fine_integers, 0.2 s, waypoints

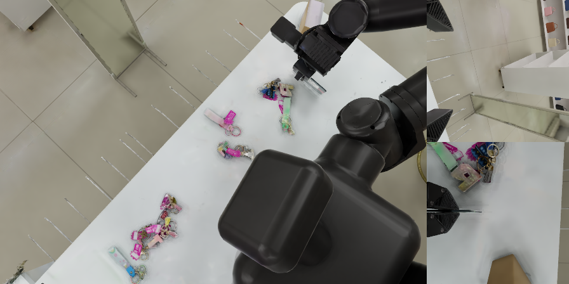R 155 -426 73, -3 -21 -98, -13 -97 21, 3. L 374 438 252, 75 -31 -58, -39 -92 -1, 103. Camera 161 29 1007, 10 -13 -99, -81 -59 0
15477,-42607,7325,29222,-1966,-222,315,37434,43806,25244,25942,-5442,13396,10300

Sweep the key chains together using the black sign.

15506,-42418,6807,29288,-2016,-215,0,37433,43806,25244,25942,-5442,13396,10300
